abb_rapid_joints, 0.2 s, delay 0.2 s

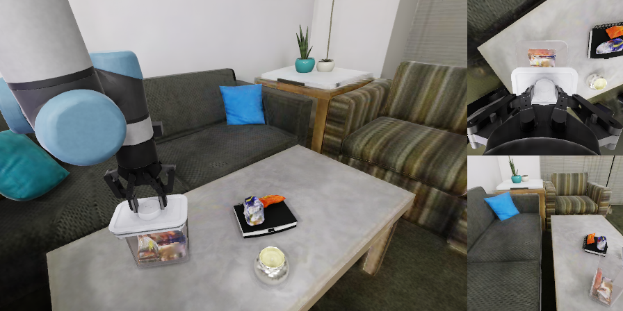R joints -184 -36 120 -174 -90 -55, 491 95 233, 0 0 -100, 77 -64 0, 46. Camera 309 -323 569, 65 59 -47, 66 -75 -2
MoveAbsJ [-184.4,-36.0,120.4,-174.3,-90.2,-55.0], vmax, fine, tool0;
g_MoveTo 46.5;

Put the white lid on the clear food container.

MoveAbsJ [-183.1,-36.1,119.3,-173.2,-90.3,-53.7], vmax, fine, tool0;
g_MoveTo 35.1;
